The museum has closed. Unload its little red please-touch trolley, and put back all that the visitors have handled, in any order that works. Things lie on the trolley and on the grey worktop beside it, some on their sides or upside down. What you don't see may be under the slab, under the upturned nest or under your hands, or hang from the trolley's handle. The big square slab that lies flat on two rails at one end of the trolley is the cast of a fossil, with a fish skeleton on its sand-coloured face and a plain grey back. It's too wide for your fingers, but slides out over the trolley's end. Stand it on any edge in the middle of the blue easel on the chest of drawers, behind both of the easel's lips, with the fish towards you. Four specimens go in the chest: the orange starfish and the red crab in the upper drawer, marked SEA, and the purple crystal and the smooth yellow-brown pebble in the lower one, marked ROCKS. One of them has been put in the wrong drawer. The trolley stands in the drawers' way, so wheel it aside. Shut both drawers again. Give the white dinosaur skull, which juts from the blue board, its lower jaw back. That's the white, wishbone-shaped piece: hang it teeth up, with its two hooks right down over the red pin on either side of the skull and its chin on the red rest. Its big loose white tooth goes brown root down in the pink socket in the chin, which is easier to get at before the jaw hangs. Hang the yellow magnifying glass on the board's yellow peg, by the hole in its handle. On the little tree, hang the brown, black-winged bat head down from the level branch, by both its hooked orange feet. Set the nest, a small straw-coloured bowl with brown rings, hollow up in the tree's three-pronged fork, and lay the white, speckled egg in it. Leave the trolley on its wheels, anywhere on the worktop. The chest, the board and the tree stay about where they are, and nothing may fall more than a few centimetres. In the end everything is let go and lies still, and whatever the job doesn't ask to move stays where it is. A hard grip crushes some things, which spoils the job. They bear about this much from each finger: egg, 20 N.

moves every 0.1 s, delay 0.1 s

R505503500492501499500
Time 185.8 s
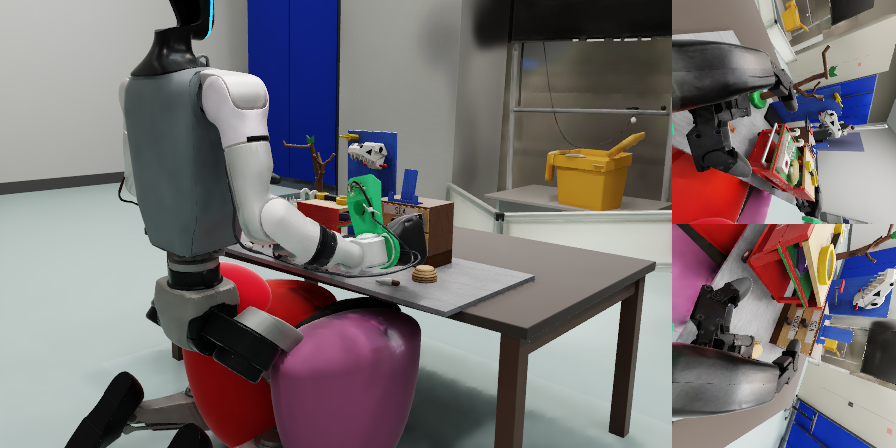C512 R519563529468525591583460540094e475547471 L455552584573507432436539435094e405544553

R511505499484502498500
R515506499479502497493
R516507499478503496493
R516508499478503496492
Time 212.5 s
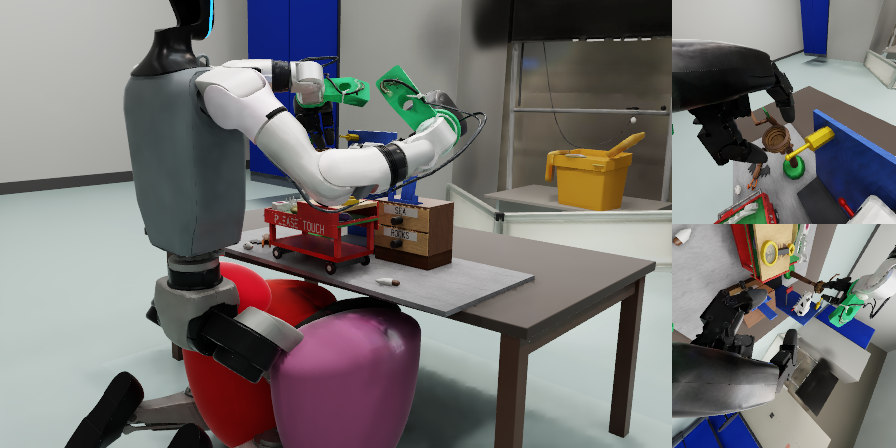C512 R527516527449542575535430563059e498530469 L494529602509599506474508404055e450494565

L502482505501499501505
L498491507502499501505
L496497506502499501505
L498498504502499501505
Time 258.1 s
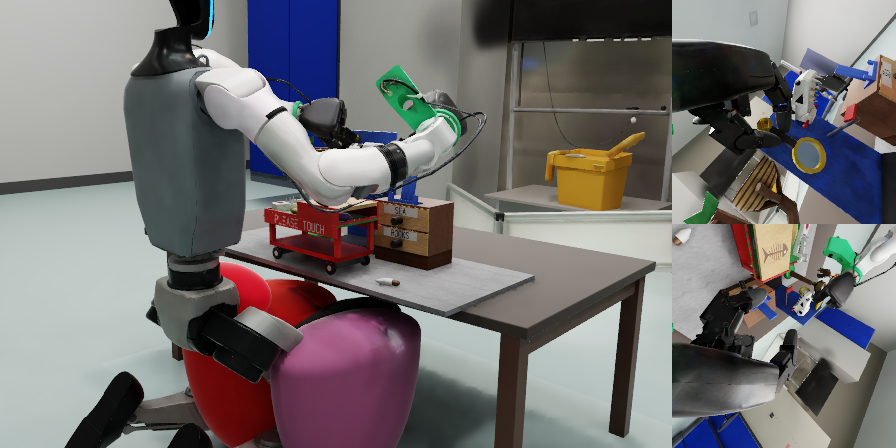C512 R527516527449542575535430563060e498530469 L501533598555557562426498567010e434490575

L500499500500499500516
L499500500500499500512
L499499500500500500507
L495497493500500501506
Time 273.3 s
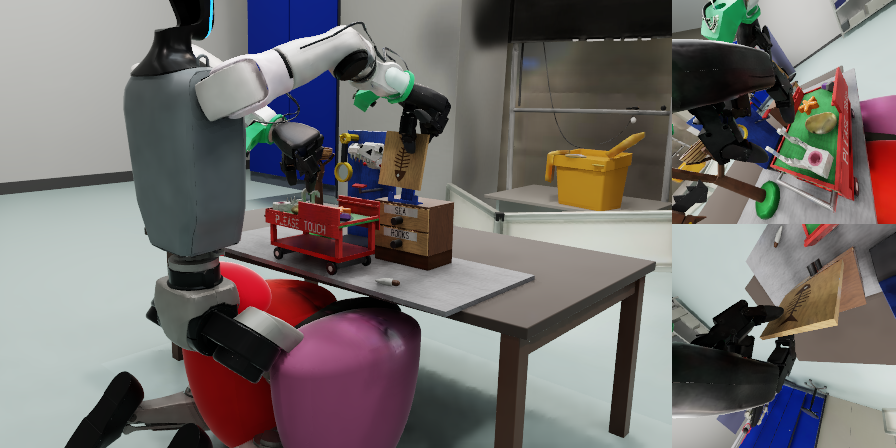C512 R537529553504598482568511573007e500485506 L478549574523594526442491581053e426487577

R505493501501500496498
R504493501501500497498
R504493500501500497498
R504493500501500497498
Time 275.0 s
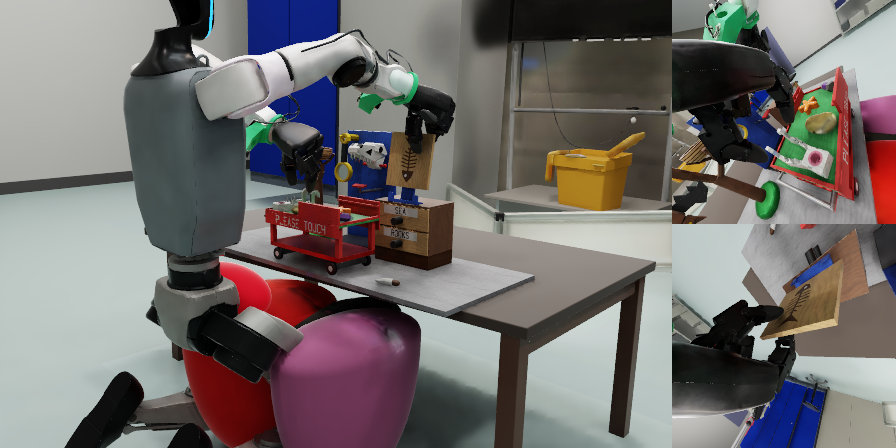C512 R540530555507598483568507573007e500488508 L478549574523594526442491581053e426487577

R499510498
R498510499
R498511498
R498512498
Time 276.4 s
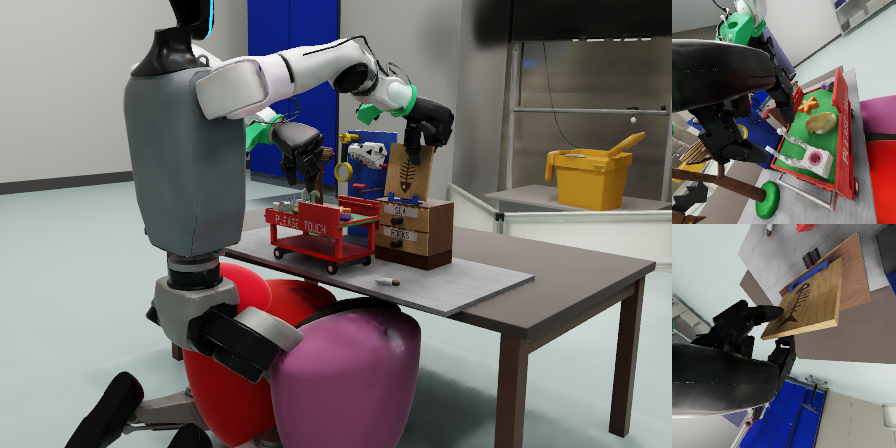C512 R540535555507598483568508573007e501490508 L478549574523594526442491581053e426487577

hold
hold
R500499500499500501522
R500499500499500501522
R500499500499500500516
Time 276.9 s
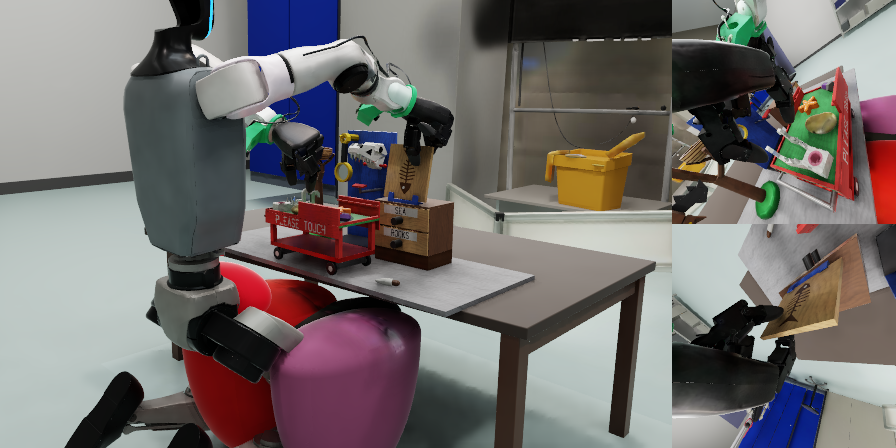C512 R539535555506598483568508573009e501490508 L478549574523594526442491581053e426487577

R500499500500500499511
R500489504500500499508
R499479508500499500506
R500471511500500500506
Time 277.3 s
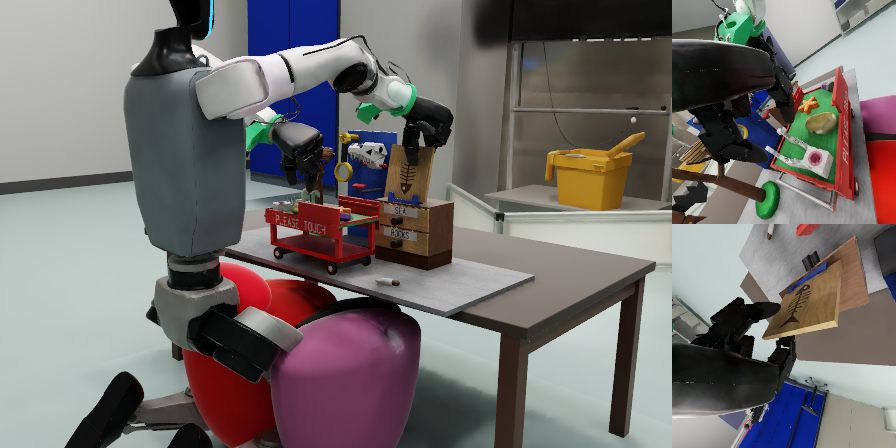C512 R539534555505598483568509573016e500490509 L478549574523594526442491581053e426487577

R501468511500500499505
R501478506500500499505
R503488501500500498505
R502496499499500499505
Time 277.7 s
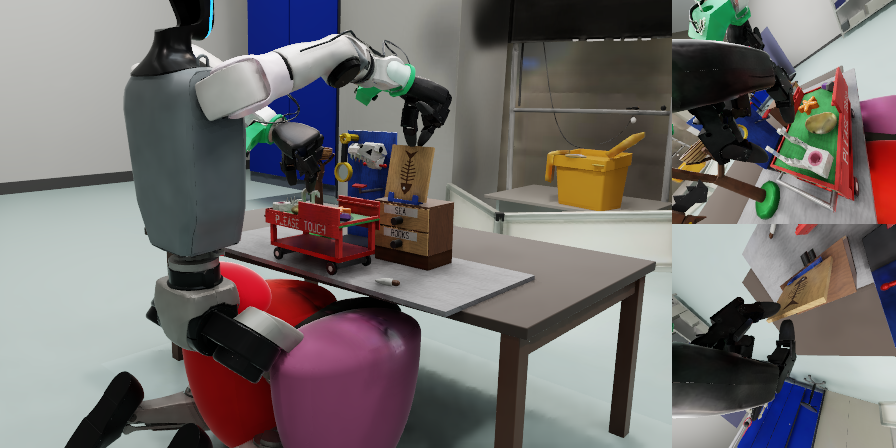C512 R538526559505598483567509573017e497488512 L478549574523594526442491581053e426487577

R502497499499501499505
R502497499500501499505
R502497499500500499505
R501498500500500499505
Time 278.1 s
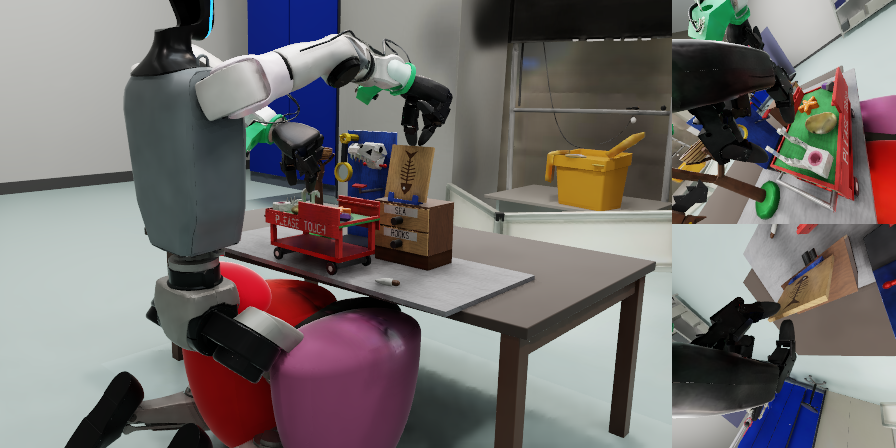C512 R539525559505598483568509573017e497488512 L478549574523594526442491581053e426487577

R501498500500500499505
R501498500500500499505
hold
hold
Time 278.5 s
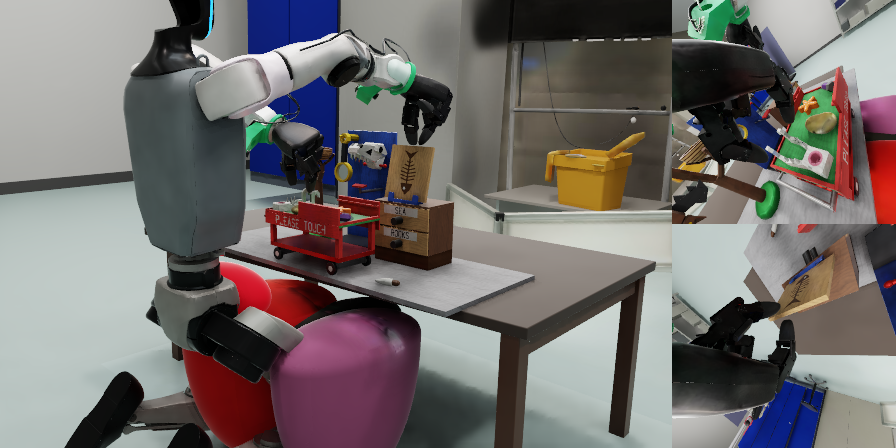C512 R539525559506598482568509573017e497487511 L478549574523594526442491581053e426487577

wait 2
R488493495502500501505
R476486490504500502505
R474489489504501504505
R474508484503498505506
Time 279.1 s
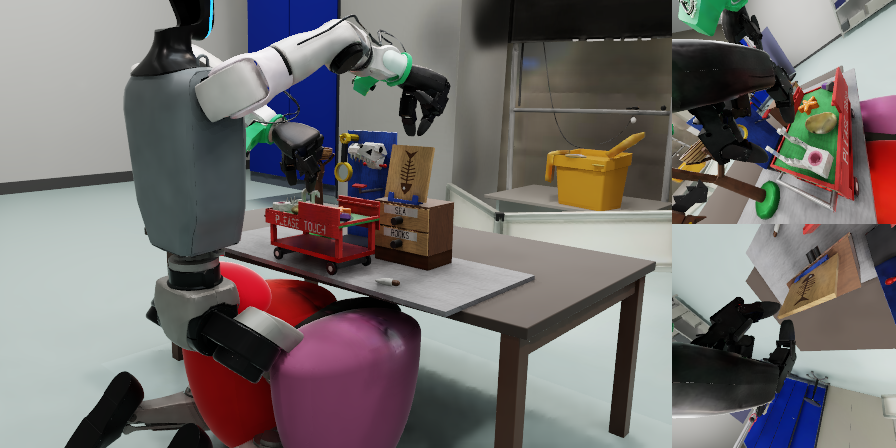C512 R536520556508599485569505572017e499482506 L478549574523594526442491581053e426487577

R478520477504497505506
R480523471505496505506
R479528476504494505506
R481533479503492504506
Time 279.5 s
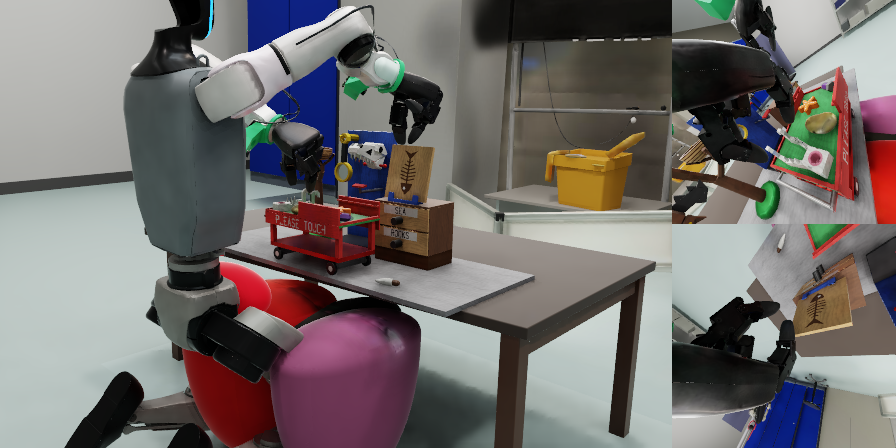C512 R532525546505599490568504573019e503480496 L478549574523594526442491581053e426487577

R482535480503492503506
R484535483504491503506
R485536485504491503506
R486536486504490503506
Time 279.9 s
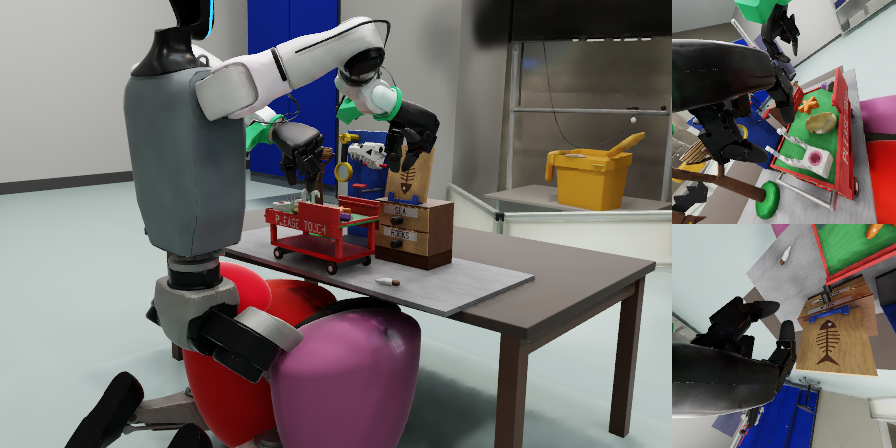C512 R528537537503600493563504578020e507484486 L478549574523594526442491581053e426487577

R487536486503490501506
R488537486502490501505
R488538487502490501505
R491524493502493502505e503518490
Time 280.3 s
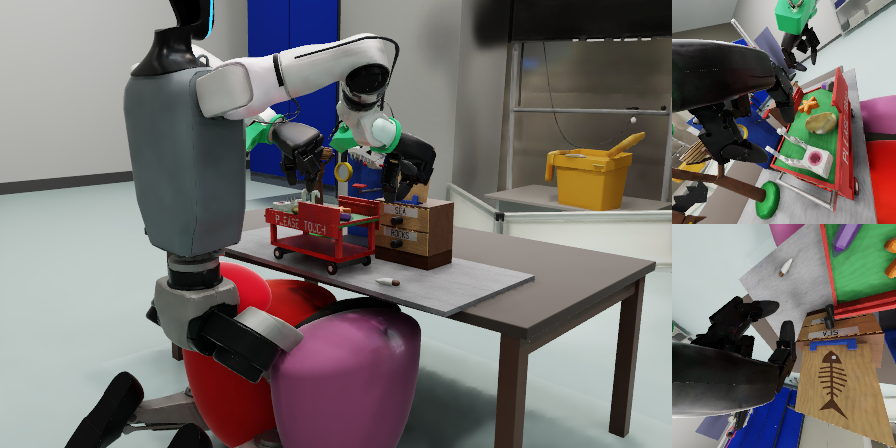C512 R525550531502600495555503583021e509491481 L478549574523594526442491581053e426487577

R491524492502493502506e502518489
R491526492503492501505
R491530491504491501505
R493522494503493501505
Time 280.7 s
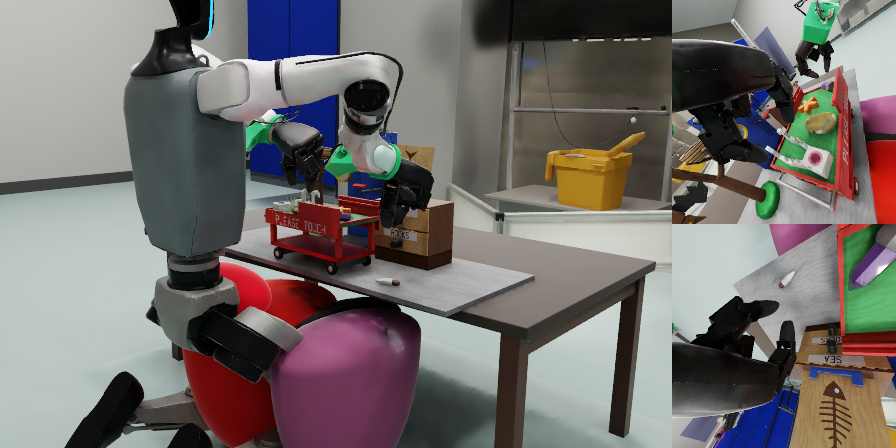C512 R524559527502600496550503587021e509497478 L478549574523594526442491581053e426487577

R494519493502495501505
R493517493502495502505
R493518491501496502505
R493515493501496502505
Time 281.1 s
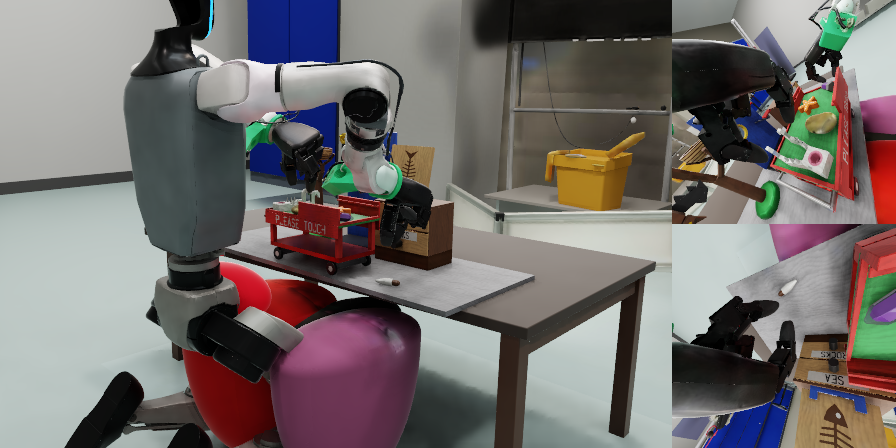C512 R523566524503600498544501590021e509501476 L478549574523594526442491581053e426487577

R494513494501497502505
R493511496501498503505
R493510497501498503505
R493510497501498503505
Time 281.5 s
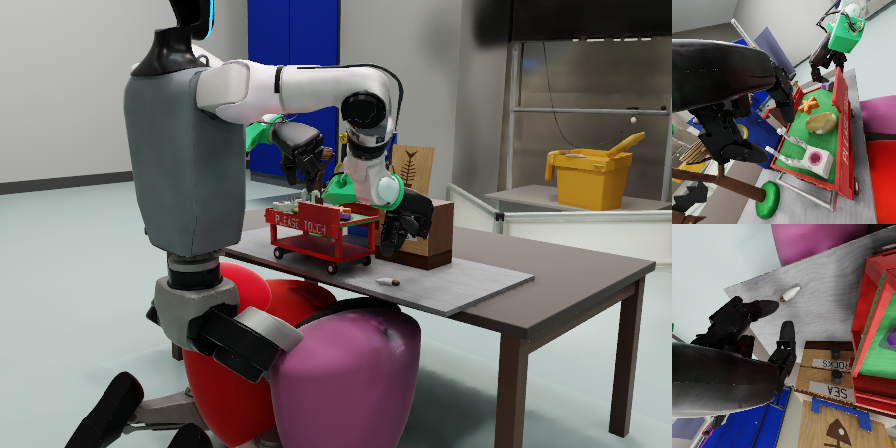C512 R523571521503600499541500591022e509503475 L478549574523594527442491581053e426487577

R492510497501498502505
R492510497501498502505
R492507499500498503505
R493505500500499503505
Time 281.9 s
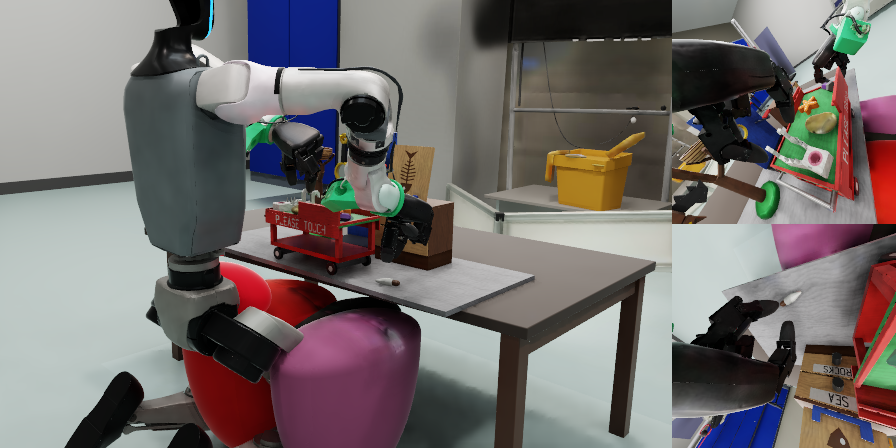C512 R523573520503600499539500592022e509504475 L478549574523594527442491581053e426487577

R492504500500499503505
R492503501501500503505
R492503501501500503505
R492503500501500503505
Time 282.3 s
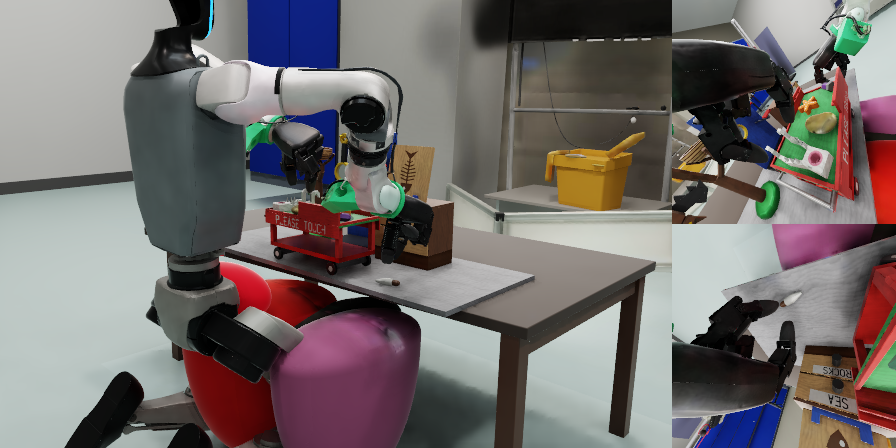C512 R523574519503600499539500592022e509505475 L478549574523594527442491581053e426487577

R495501501
R496500502
R498500501
hold
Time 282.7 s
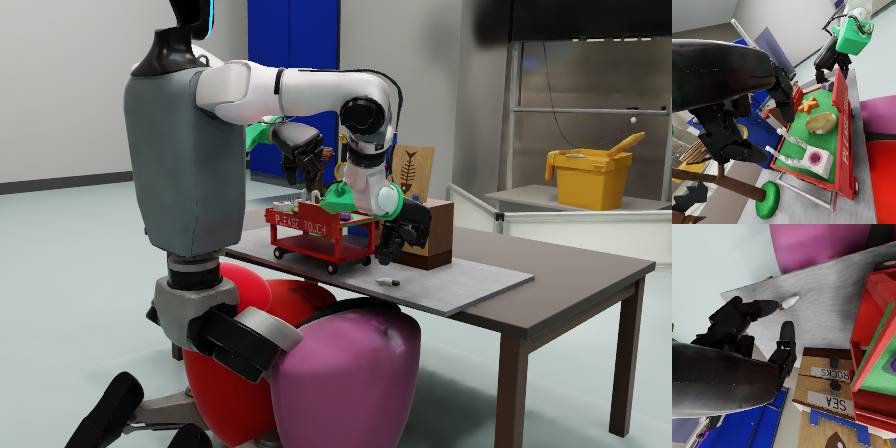C512 R522574520501600499539500592022e509505475 L478549574523594527442491581053e426487577

hold
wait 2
L502507502
L504513504
L505516505
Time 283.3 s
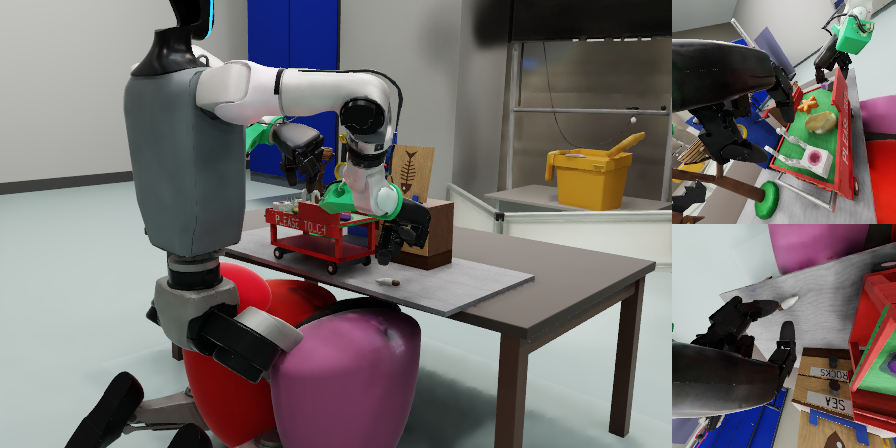C512 R521574520501600500538500592022e509505475 L478550574523594526442492581053e427488577

L504513506501501499500
L502508504
L502507504
L501507503
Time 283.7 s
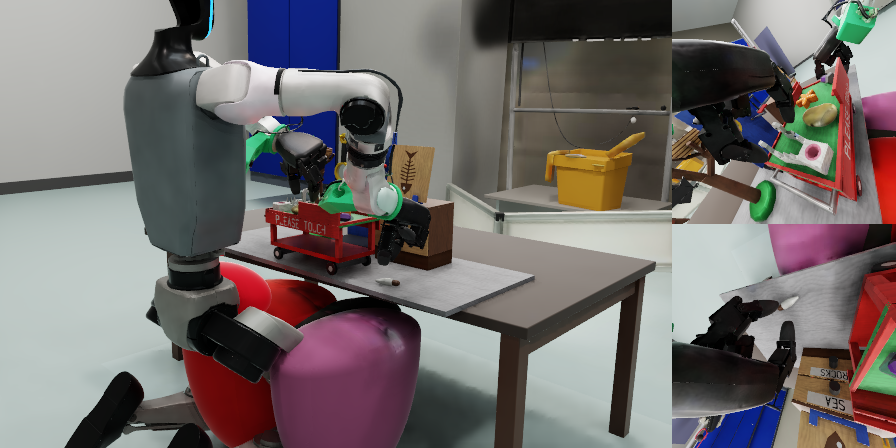C512 R521574520501600500539500592023e509505475 L480554575524594526443492581053e429491577

L501509504
L501509504
L501509504
L500506503
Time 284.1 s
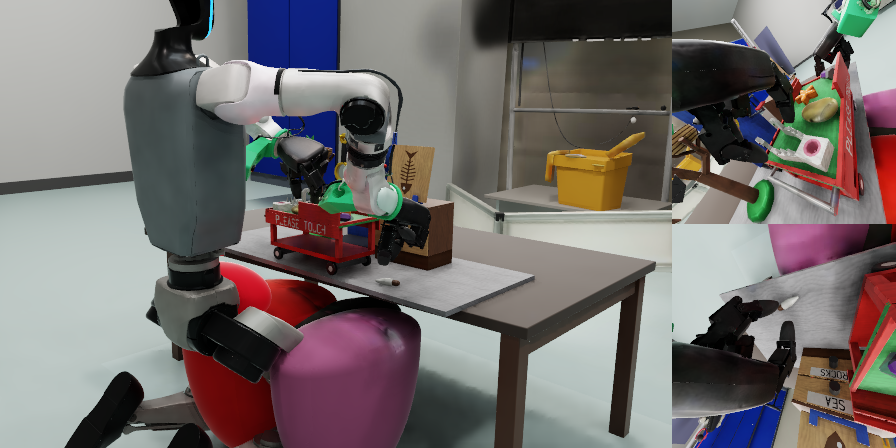C512 R521574520501600500539500592023e509505475 L480557576524594526443492582053e431493577

L499503502
L499502501500500500484
L499502500500500500484
L499502501500500500460
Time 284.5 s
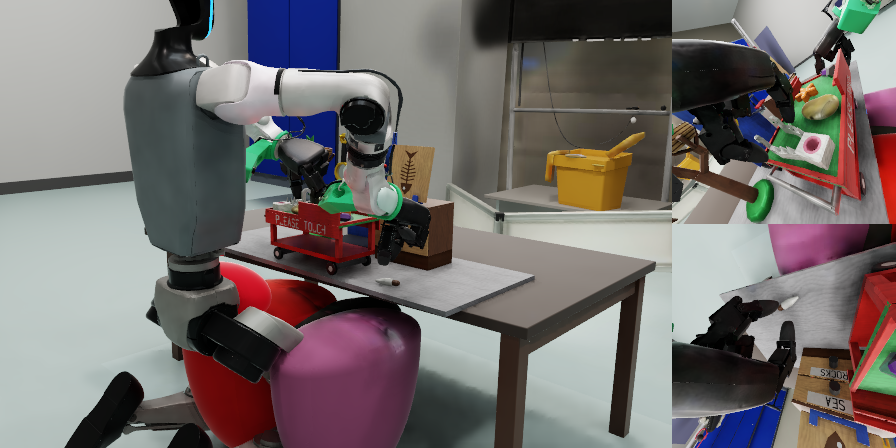C512 R521574520501600500539500592023e509505475 L481558576524594526442493581050e431494577

L499502501501500500460
L499502500500500501463
L499502500500500501463
L499501500500500501463
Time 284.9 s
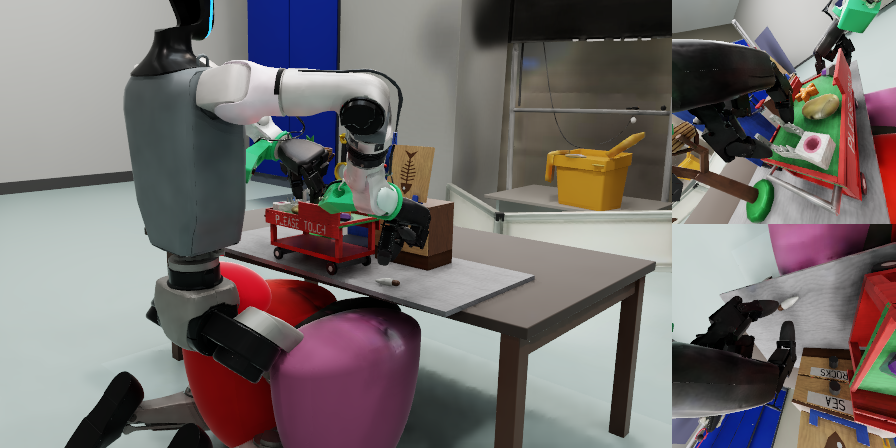C512 R521574520501600500539500592023e509505475 L481558577525593526442493581041e431494577

hold
hold
R500508500
R499515500
R499517501
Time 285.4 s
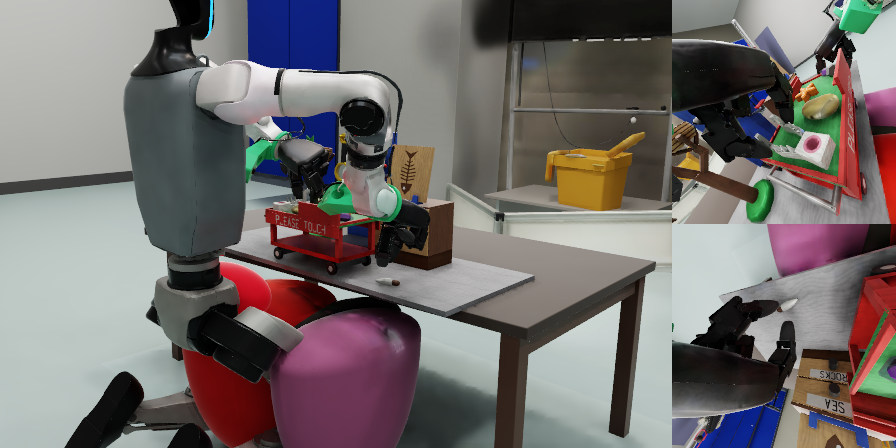C512 R521576519501600499539500592023e509506475 L481558577525593526442493581041e431494577

R501513503
R501510503
R501509502
R501508501
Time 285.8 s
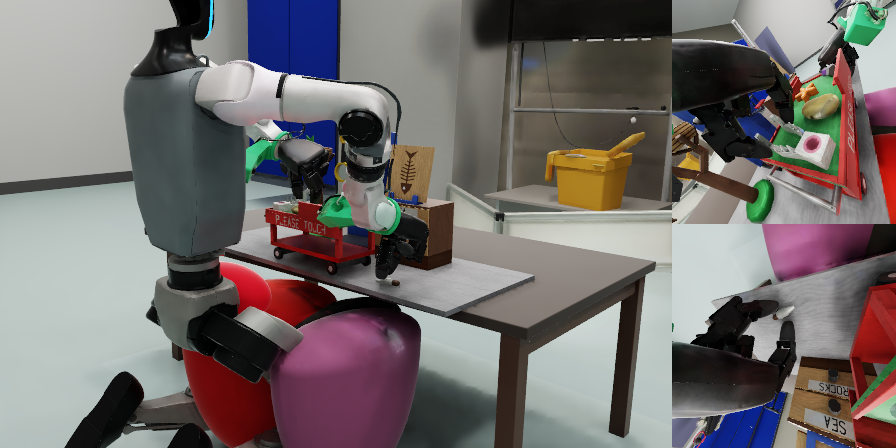C512 R521581519501600499539500592023e509510477 L481558577525593526443493582041e431494577

R500508502
R500507502
R500505502
R501502501
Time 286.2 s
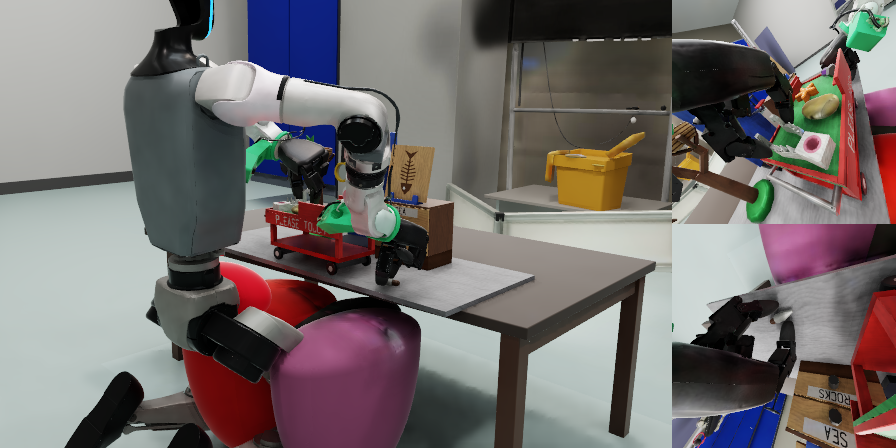C512 R521583519501600500539500592023e508512478 L481558577525593526443493582041e431494577

R500501502500499501485
R499502502500499501485
R499502501499499500481
R499502501500499500485
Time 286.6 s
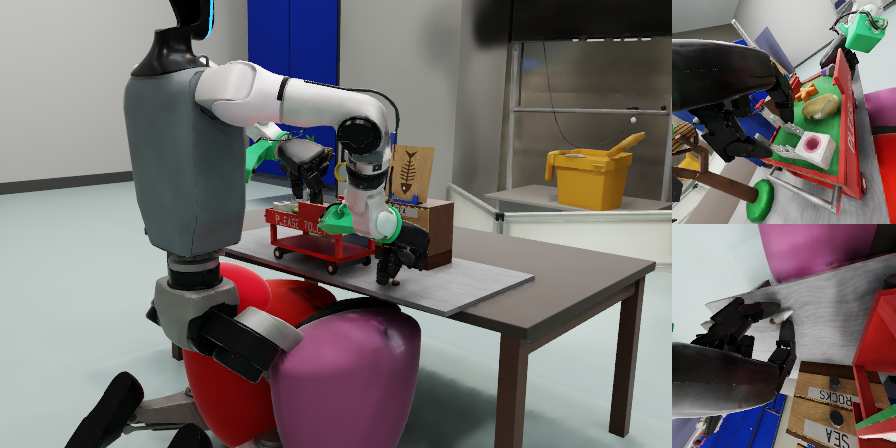C512 R521584519500600500539500592015e508513478 L481558577525593526443493582041e431494577

R499501501499499500493
R499501501500499500493
R499501501500499500493
hold
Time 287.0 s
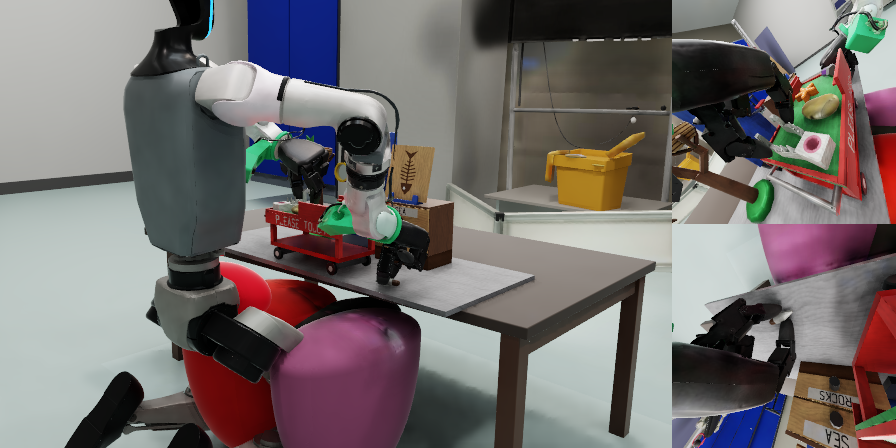C512 R521584520500600500539500592012e508513478 L481558577525593526443493582041e431494577

hold
hold
hold
R499486500 L500487500
R499472500 L500473500
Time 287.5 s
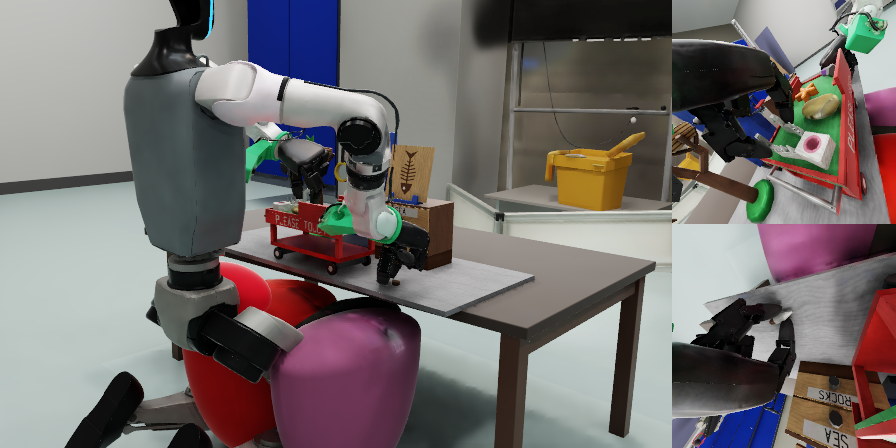C512 R521584520501600500539500592012e508512478 L480558577524593526443492581041e431494577

R495463504501500502493 L504471495497497496490
R490464509503500504493 L510475492495494492490
R488468511504501505493 L513482489494493490490
R487468512507502508493 L517482490494491488490
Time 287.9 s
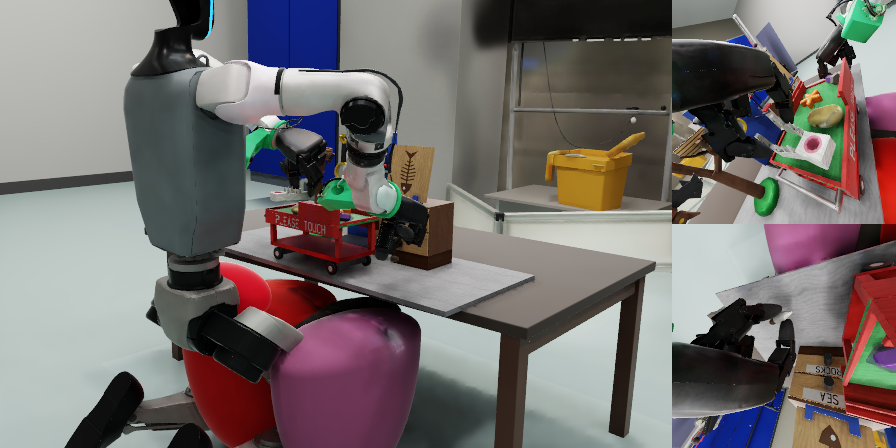C512 R520572522499600502538499593012e509504475 L480552576523594526439493579041e428490577

R483466515510501510493 L519483489493489487490
R484469514511501510493 L517485490493490488490
R481468514513501511493 L518485489492489487490
R480466514514501513493 L519484488492488486490
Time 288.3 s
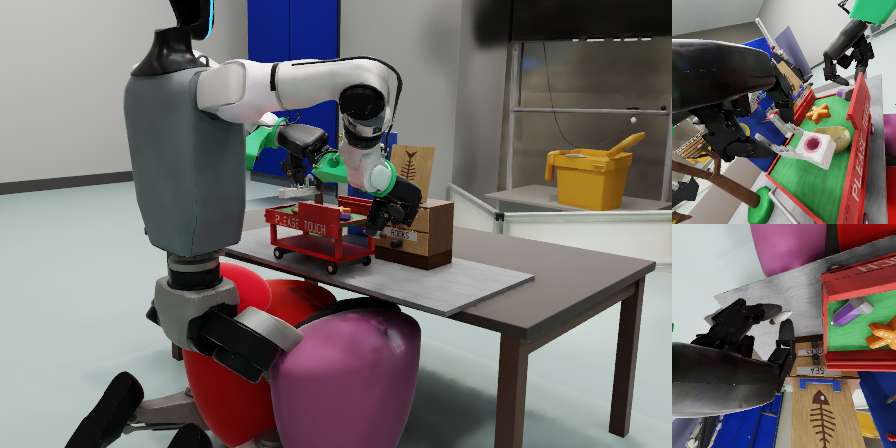C512 R515562525488599511539494592012e508499471 L483549573529593523431504572041e427490578

R485473511511501510493 L516485490494490488490
R484472513512501511493 L517484491494490487490
R483470513514502512493 L518484489493488486490
R481465515516504514493 L521482487491486484490
